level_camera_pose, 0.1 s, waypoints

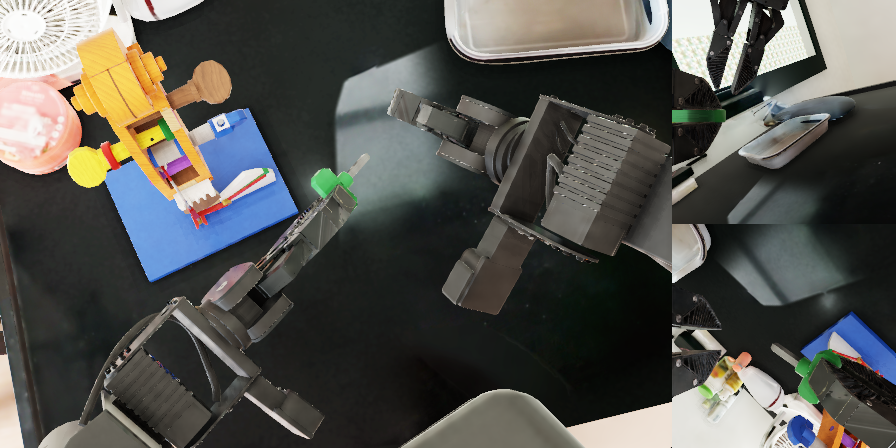R 66 690 240, -45 74 49, -80 -58 14, 20. L 1 718 151, 62 24 75, -40 91 5, 12. Camera 928, 0 98 18, 100 0 0
R516673310455574549420442514020 L500680288562524575460591505012

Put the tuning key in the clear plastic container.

R519674310455577545423441523021 L509683289561524576458591506000
